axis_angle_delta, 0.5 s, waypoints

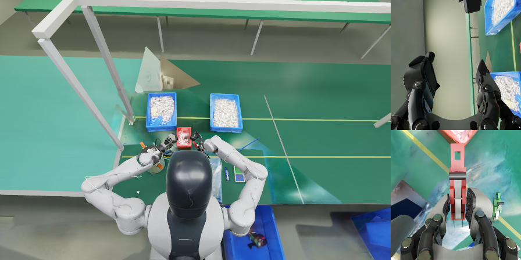R 528 -73 189, 33 33 -88, 70 -71 -1, 24. L 514 101 348, 71 -71 0, 4 4 -100, 57. Camera -108 -20 1408, 55 -1 -84, 2 -100 2

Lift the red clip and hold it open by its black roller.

right position: -0.8 8.0 11.2; rotation: 0.66 -0.74 0.14 4.9; gripper: 0.0
left position: 0.0 0.0 0.0; rotation: 0.10 0.56 0.82 0.1; gripper: 5.7
